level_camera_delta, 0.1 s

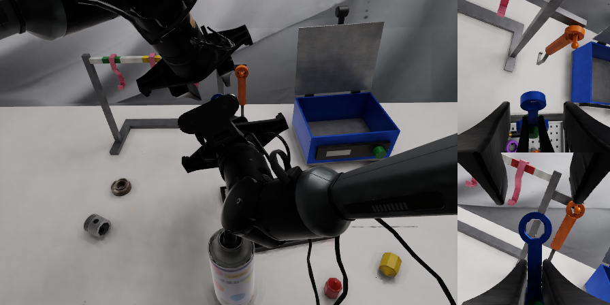R -17 310 409, -13 21 97, 93 -32 20, 12. L -42 243 421, 21 82 53, 92 -35 17, 45. Camera 480, -3 68 73, 100 5 0

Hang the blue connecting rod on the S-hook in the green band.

R500500500500500500489 L501505495495498501501
